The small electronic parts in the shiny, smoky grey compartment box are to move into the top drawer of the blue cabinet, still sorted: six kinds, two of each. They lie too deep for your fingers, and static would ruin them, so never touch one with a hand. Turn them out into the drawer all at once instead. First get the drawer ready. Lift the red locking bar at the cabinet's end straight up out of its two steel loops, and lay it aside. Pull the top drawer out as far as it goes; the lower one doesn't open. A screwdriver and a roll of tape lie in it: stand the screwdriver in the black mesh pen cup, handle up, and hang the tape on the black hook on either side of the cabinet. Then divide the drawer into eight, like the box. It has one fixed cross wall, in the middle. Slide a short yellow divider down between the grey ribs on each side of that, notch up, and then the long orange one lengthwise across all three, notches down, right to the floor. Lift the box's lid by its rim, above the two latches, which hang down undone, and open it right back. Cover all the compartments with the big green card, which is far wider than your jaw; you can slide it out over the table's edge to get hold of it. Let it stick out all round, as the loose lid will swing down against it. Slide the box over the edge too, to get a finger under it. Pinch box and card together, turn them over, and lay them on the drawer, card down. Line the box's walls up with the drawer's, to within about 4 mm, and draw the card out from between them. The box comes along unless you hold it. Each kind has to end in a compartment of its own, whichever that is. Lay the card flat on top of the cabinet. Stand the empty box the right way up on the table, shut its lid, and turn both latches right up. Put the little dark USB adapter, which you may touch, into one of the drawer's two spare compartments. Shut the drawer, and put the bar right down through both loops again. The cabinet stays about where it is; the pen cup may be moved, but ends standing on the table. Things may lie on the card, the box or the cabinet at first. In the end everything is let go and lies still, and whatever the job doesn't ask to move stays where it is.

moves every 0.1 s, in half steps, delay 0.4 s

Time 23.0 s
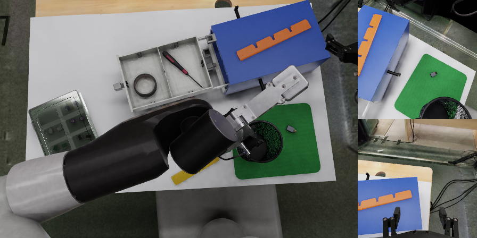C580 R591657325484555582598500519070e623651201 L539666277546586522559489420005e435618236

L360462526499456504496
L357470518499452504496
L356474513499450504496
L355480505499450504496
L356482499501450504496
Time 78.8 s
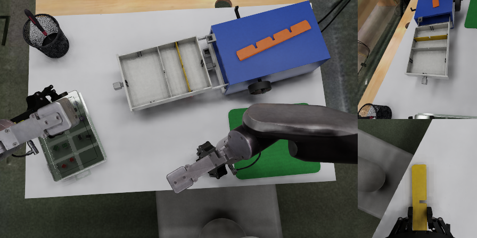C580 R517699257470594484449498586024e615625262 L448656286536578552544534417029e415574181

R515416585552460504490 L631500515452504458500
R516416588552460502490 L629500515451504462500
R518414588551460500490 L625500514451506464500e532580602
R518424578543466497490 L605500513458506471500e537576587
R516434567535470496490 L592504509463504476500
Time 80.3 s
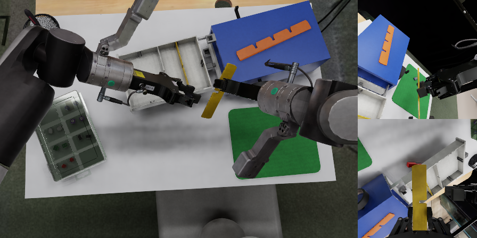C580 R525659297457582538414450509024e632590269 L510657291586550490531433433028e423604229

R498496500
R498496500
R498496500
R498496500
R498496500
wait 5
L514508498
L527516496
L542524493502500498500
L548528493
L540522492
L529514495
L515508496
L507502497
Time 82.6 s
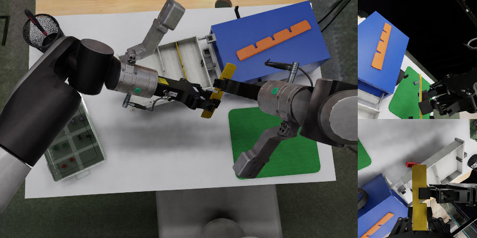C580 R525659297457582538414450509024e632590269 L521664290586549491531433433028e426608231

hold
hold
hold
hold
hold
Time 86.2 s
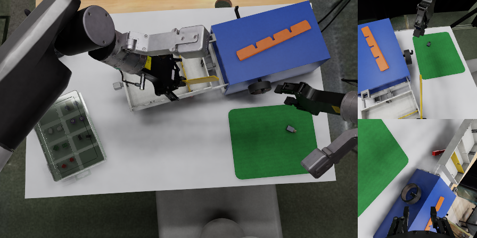C580 R560669294445576534435436540039e663591237 L502664300553584495483505401002e426596238

L461510526522554528499
L462512524520556527499e520464529
L462518524516556529499e523462532
L457520528513558530499
L468526523508550526499
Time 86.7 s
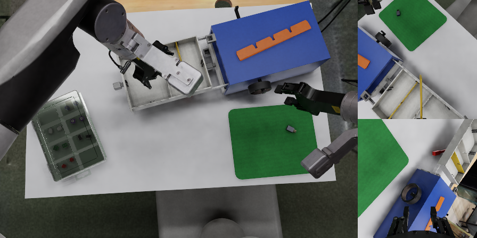C580 R560669294445577534435436540039e663591237 L491666307528596497435517426002e429591244

L473532518504542523499
L482534511502528514499e523486522
L491536505501516506499e518484517
L491518507501506506499
L498504502
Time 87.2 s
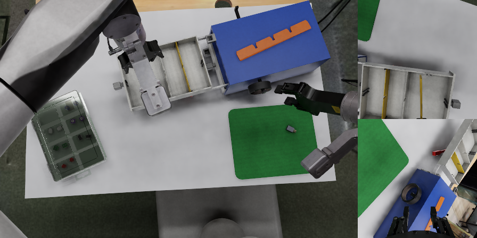C580 R560669294445577534435436540039e663591237 L481672312503600500406503467002e434586250

hold
hold
hold
L500504500
L500508500
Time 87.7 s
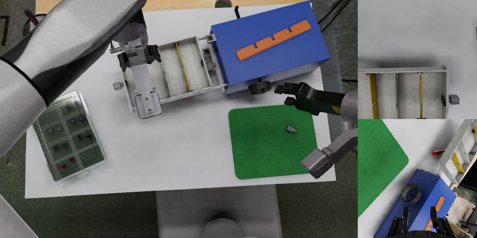C580 R560669294445577534435436540039e663591237 L480677313500600500404500473002e437585253

L500510500
L500510498e503486505
L500508500e505480505
L497504504
L500506502
L500508500
L498510500
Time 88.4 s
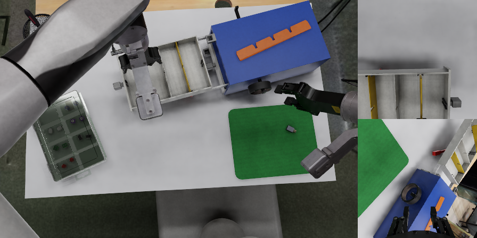C580 R560669294445577534435436540039e663591237 L481679313500600500404500473002e438584254

L500508500
L500508498e504488503
L500510500e505486505
L498506502
L500508500
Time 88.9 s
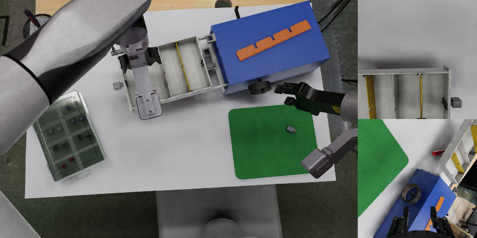C580 R560669294445577534435436540039e663591237 L480680313500600500404500473002e439583254

L500508500
L500508498
L500510498
L500512498
L500512498
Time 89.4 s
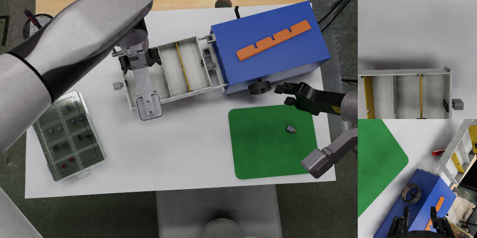C580 R560669294445577534435436540039e663591237 L480682313500600500404500473002e440582255

L500510498
L500510498
L500510498
L500510498
L500512498
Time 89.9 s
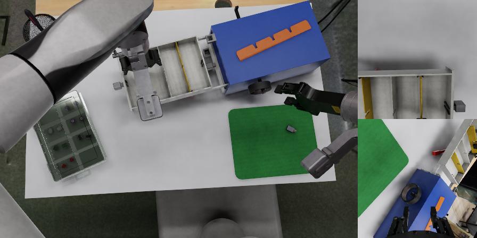C580 R560669294445577534435436540039e663591237 L480684313500600500404500473002e440583256

L500510498
L500508498
L500510498
L500512498
L500512498
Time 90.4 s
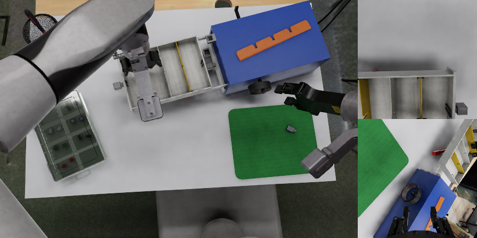C580 R560669294445577534435436540039e663591237 L480685313500600500404500473002e440584256

L500510498
L501512496
L500500500
hold
hold
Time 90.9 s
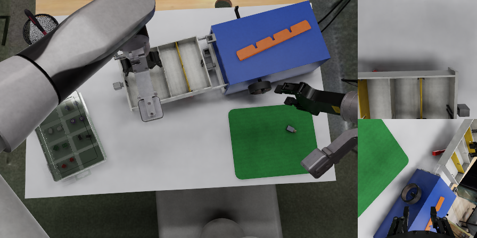C580 R560669294445577534435436540039e663591237 L480687314500600500404500473002e441584256

hold
L500502500500500500514
L500502500500500500513
L500502500500500500510
hold
hold
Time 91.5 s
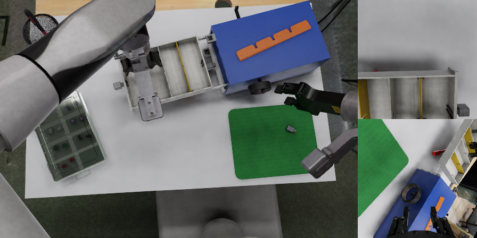C580 R560669294445577534435436540039e663591237 L480686314500600500404500473003e441584256

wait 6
R497500520489506494500 L500480500
R494500538480514489500 L500460500
R486492577469526479500 L500452502
R482494600458538469500 L500456502
R470486613463540466500 L500474502
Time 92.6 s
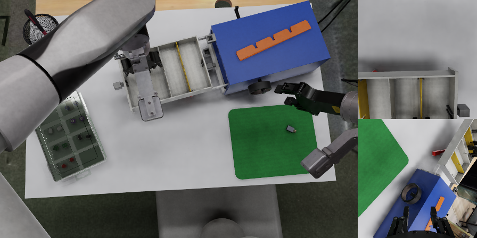C580 R560669294447578533434437542039e661591240 L480686313500600500404500473014e441584256

R469490604465538464500 L502490502
R473492591473534467500
R477492579478532470500
R485498556485524477500
R485498540492514485500e413470525 Le504484503
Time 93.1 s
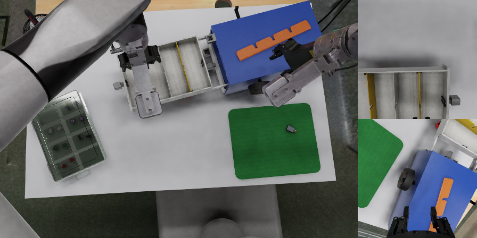C580 R558669317481598511444480581039e638590264 L480678313500600500404500473014e439580255

R495502519495508493500e454474511 Le504484503
R504496515 L498498502
R504500503
hold
hold
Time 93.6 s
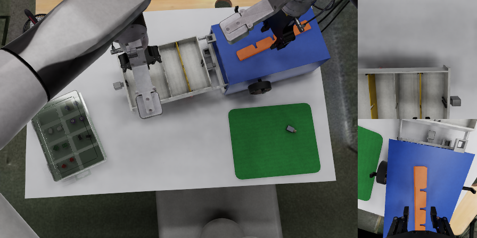C580 R554669329499600500458500591039e613586276 L480678313500600500404500473014e440579255

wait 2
R502516500
R502532500500498500500
R505544497
R503548494498496500500e488504502
R501538496e485494504
R504522503
